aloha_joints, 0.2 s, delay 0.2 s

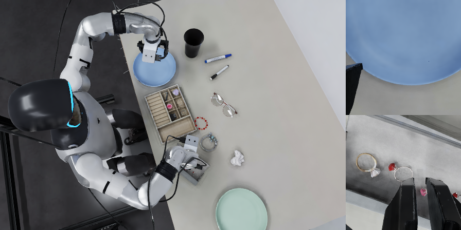R joints -68 -51 70 7 18 69 65, 303 -182 37, 0 0 -100, 88 -48 0, 9. L joints -94 77 -100 22 -16 -20 -81, 290 268 113, -1 1 -100, -91 41 1, 83. Camera 241 -213 913, 7 25 -97, 97 -26 0
[-1.642, 1.345, -1.750, 0.392, -0.273, -0.344, -1.417, 1.00, -1.191, -0.898, 1.214, 0.115, 0.307, 1.200, 1.126, 0.11]

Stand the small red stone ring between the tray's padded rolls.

[-1.642, 1.345, -1.750, 0.392, -0.273, -0.344, -1.417, 1.00, -1.333, -0.914, 1.453, -0.085, 0.170, 1.110, 1.205, 0.27]
